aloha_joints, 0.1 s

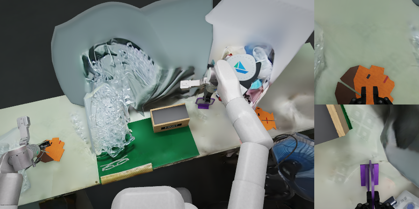R joints 87 24 -109 -34 23 15 70, 599 -291 101, 10 3 -99, 99 -13 9, 4. L joints 18 68 -17 -98 -97 56 32, 411 523 86, 48 13 -87, 27 -96 1, 12. Camera 73 -12 1133, 44 -2 -90, -6 -100 -1
[0.313, 1.189, -0.290, -1.717, -1.689, 0.983, 0.551, 0.17, 1.525, 0.416, -1.907, -0.594, 0.409, 0.263, 1.214, 0.05]

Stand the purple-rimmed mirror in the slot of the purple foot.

[0.313, 1.189, -0.290, -1.717, -1.689, 0.983, 0.551, 0.16, 1.521, 0.413, -1.909, -0.586, 0.410, 0.259, 1.218, 0.23]
